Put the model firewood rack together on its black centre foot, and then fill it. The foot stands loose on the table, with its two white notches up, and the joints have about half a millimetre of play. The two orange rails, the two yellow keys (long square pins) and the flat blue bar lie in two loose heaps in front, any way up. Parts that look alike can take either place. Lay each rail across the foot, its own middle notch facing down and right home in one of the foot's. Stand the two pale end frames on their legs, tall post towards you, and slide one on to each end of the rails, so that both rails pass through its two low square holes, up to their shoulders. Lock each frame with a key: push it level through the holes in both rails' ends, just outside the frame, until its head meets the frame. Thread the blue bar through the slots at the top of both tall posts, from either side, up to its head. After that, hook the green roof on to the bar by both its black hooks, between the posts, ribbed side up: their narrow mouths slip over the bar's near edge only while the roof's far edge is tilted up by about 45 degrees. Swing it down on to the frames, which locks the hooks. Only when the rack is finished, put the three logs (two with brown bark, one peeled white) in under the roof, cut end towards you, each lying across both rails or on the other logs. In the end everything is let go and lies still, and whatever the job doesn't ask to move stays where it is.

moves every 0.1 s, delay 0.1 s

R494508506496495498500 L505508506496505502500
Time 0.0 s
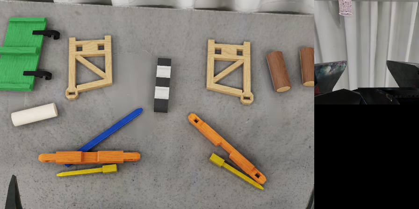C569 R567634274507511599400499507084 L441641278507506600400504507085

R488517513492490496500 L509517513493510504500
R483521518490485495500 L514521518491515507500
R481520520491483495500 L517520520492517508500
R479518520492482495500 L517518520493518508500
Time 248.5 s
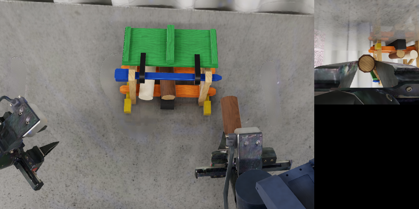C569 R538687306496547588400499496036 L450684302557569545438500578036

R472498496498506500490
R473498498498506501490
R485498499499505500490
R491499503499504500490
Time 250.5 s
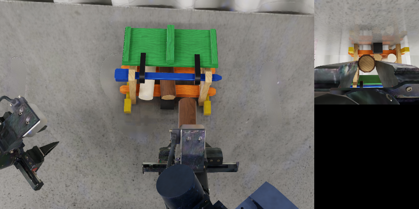C569 R517689307503553585400500504036 L450684302557569545438500578036

hold
hold
hold
hold
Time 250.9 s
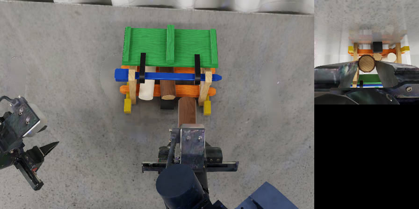C569 R517688307503552585400499504036 L450684302557569545438500578036

R500501508502501500490
R500502517504501500490
R501503524505500500490
R501503526506500500490
R500503526506499500490
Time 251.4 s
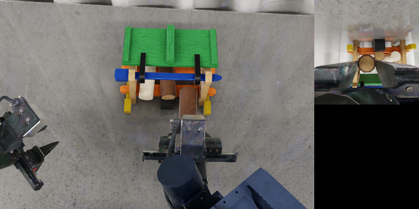C569 R518689314505548588400498507036 L450684302557569545438500578036

R498503525506498499490
R498502516504498499490
R498502513503498499490
R497503513503498500490
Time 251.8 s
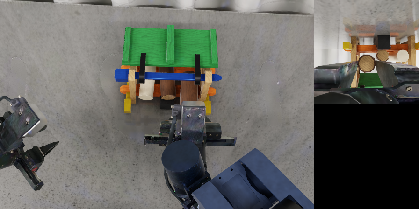C569 R518690322505542591400498507036 L450684302557569545438500578036

R499503514503498500490
R498502509
R498502508502498499490
R497503507
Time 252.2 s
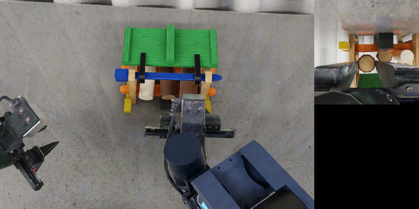C569 R518691326505538592400498506036 L450684302557569545438500579036

R499503507501499499490
R499502507501499500490
R498504505
R498506504501498500490
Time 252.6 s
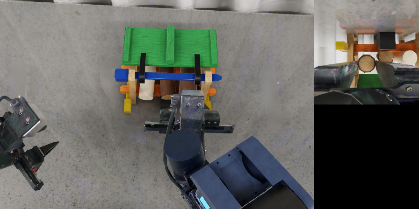C569 R518691329506536593400498507036 L450684302557569545438500579036

R498504502
R498502501
R498500501
R498501500
